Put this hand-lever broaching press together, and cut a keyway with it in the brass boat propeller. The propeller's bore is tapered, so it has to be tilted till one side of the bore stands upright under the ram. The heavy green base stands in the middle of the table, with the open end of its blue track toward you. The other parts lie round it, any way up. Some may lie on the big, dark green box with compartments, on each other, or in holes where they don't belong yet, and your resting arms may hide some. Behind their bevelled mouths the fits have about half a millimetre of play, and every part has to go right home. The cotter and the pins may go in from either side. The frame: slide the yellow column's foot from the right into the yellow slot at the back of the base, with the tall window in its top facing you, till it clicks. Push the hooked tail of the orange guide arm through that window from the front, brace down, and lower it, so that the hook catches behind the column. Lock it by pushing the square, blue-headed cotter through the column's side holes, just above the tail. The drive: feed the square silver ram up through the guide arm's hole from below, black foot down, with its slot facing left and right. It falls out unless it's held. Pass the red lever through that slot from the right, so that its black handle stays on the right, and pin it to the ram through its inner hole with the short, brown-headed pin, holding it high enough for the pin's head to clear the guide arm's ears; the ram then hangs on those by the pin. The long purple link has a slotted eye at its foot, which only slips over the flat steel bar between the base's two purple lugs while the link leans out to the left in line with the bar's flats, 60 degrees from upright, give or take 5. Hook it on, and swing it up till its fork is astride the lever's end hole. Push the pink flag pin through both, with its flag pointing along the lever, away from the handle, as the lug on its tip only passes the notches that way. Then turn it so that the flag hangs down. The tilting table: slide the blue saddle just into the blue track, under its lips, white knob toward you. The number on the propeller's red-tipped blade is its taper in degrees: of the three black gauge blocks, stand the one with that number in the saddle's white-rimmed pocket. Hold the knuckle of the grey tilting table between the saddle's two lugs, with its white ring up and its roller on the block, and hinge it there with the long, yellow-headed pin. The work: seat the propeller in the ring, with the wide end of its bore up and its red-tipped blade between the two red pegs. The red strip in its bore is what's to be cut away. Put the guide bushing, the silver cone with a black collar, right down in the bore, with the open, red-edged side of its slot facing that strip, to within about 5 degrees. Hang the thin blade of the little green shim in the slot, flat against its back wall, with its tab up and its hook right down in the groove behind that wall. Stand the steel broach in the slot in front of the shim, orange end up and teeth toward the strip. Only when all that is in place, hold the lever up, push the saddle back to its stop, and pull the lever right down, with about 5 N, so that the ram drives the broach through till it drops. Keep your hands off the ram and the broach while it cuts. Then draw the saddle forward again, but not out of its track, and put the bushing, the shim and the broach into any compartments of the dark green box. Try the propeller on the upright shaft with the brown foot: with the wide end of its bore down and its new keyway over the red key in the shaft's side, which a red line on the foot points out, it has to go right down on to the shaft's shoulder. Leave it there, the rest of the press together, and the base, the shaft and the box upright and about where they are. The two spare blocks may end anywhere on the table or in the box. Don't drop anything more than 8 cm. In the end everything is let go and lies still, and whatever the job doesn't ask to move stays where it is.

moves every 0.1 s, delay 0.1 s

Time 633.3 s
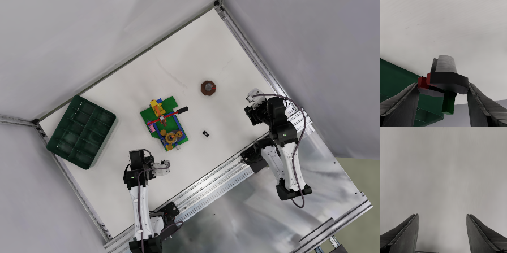C585 R564801295455574550576503565049 L436822223496599511516512402046

L469495497506486499490
L465490504506483499490
L471489508506486499490
L465485513505483499490
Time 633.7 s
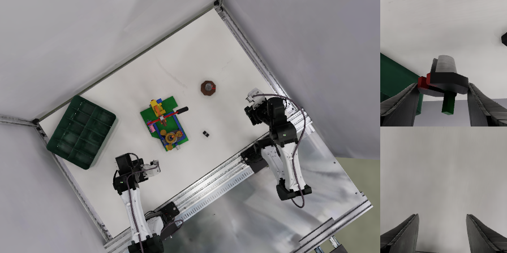C585 R564801295455574550576503565049 L426823219497599512532512406046

L465483516504482499490
L469483515503484499490
L465485512503482499490
L465487508502482499490
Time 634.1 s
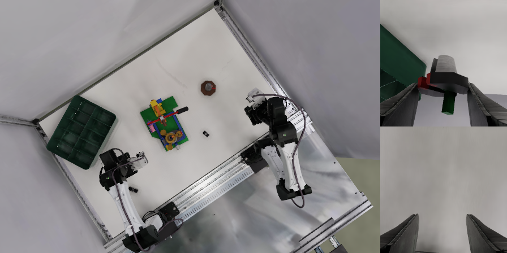C585 R564801295455574550576503565049 L416820224496599514547514413046

L465487508502482499490
L461489507502481499490
L460490505502481499490
L462491504502481499490
